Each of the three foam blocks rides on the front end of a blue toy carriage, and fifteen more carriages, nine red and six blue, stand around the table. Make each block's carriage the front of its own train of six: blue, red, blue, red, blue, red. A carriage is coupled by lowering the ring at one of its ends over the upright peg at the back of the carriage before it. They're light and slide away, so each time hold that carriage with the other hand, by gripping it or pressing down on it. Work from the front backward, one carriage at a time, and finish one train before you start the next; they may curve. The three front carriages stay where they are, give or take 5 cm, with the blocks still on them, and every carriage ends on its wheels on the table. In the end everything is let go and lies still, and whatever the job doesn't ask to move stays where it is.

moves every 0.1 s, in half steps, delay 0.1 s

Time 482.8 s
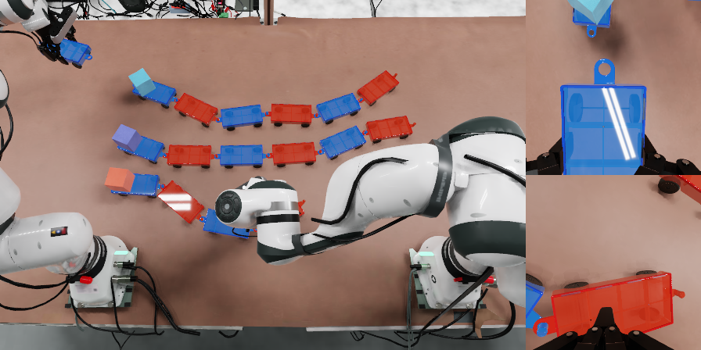C570 R504747305530594516585466539000e578609284 L336714440501600499467499406072e360607329

R498516502 L584498471502524502490
R498516502 L564500481504518502490
R498516502 L568500481506520502490
R498516502 L570500481506522502490
R498516502 L580502479506524502490
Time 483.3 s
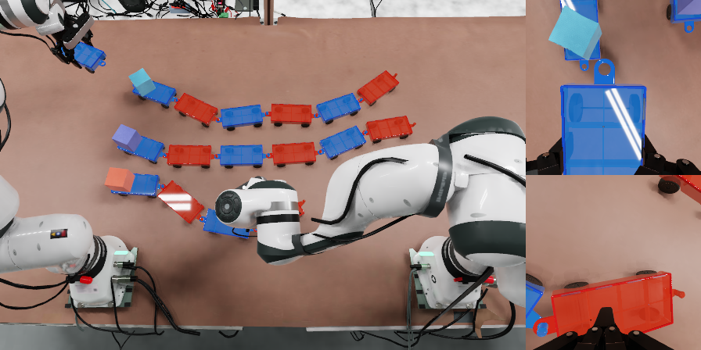C570 R504747305530594516585466539000e578609284 L352714433501600497453498412072e364602323

R498516502 L564500485506520502490
R498516502 L566500483506520502490
R498516502 L570500481506522502490
R498516502 L578500479504524502490
R498516502 L564500485504518502490
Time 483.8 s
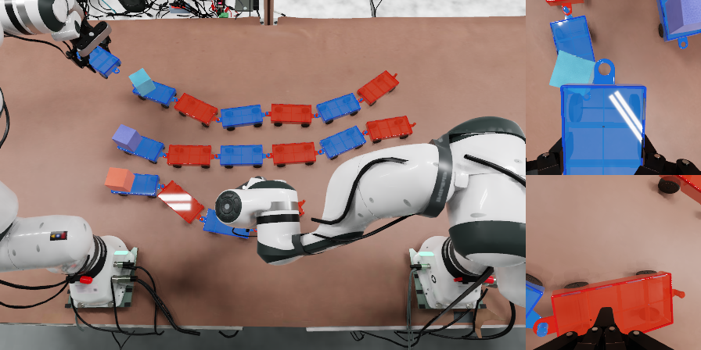C570 R504747305530594516585466539000e578609284 L365714429500600497441498419072e367599320

R498516502 L566498483506520500490
R498516502 L570498483506522500490
R498516502 L578500479506524500490
R498516502 L564500485506518500490
R498516502 L566498483506520500490
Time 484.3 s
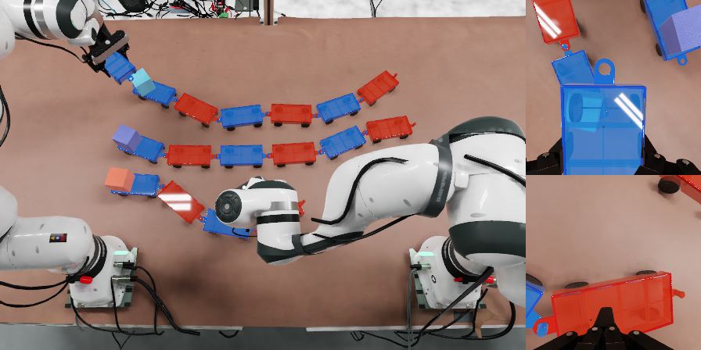C570 R504747305530594516585466539000e578609284 L380714423500600497429498430072e371597316

R498516502 L570498481506522500490
R498516502 L578498479506524500490
R498516502 L564498485506518500490
R498516502 L568498483506518500490
R498516502 L570498481506522500490
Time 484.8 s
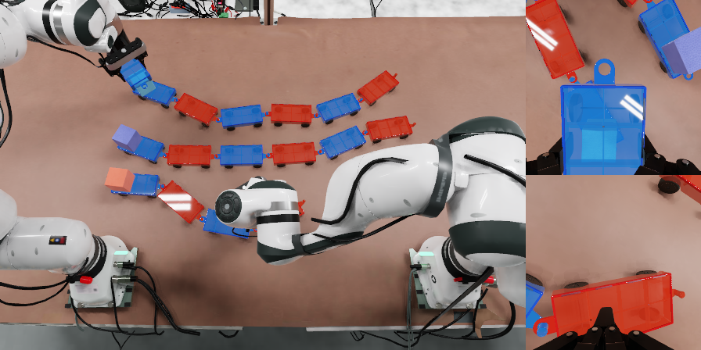C570 R504747305530594516585466539000e578609284 L392714418500600497420498440072e373595313

R498516502 L580498479506524500490
R498516502 L564498485506518498490
R498516502 L568498483506520498490
R498516502 L570498481506522498490
R498516502 L580498477506524498490
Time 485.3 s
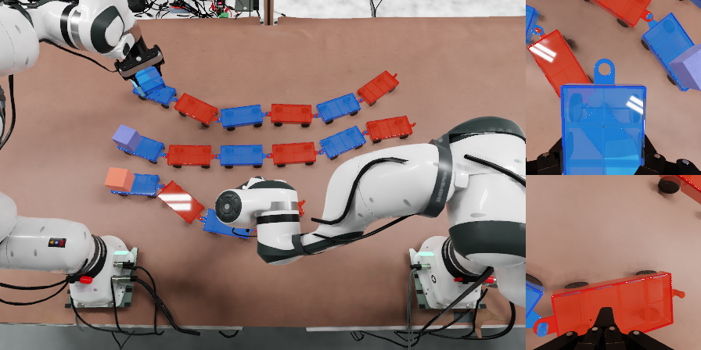C570 R504747305530594516585466539000e578609284 L406714412499600497412498452072e376594310

R498516502 L566498483506518498490
R498516502 L568496481506518498490
R498516502 L572496481506522498490
R498516502 L580496477506524498490
R498516502 L566498483506518498490
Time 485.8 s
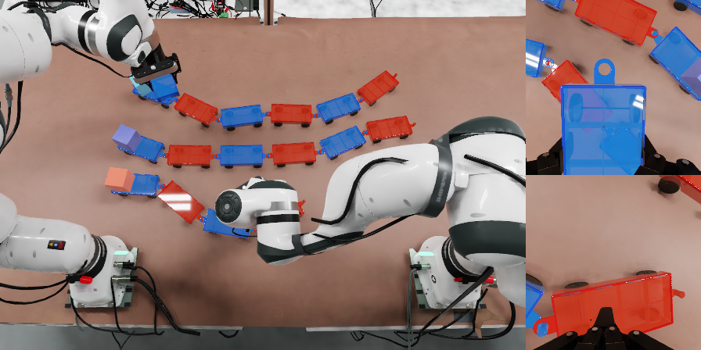C570 R504747305530594516585466539000e578609284 L419714406499600497406498465072e378593308

R498516502 L568498481506520498490
R498516502 L572498479506522498490
R498516502 L582498475506524498490
R498516502 L568496481506518498490
R498516502 L570496479506518496490
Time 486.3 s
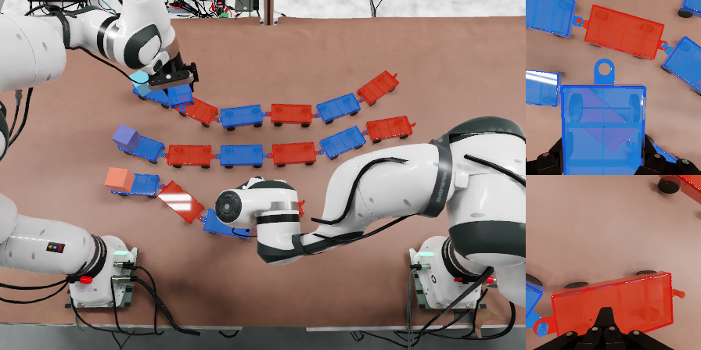C570 R504747305530594516585466539000e578609284 L432714399498600497402498480072e381593307

R498516502 L572496477506520496490
R498516502 L580498473504524496490
R498516502 L566498481504518496490
R498516502 L570498479504520496490
R498516502 L574498477504522496490
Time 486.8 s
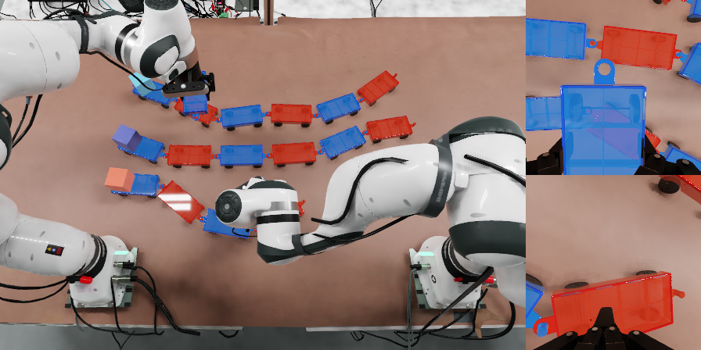C570 R504747305530594516585466539000e578609284 L445714392499600498400498494072e384593305

R498516502 L584498473504524496490
R498516502 L572500481504518496490
R498516502 L576500479504518496490
R498516502 L582502479504520496490
R498516502 L592502474502524496490
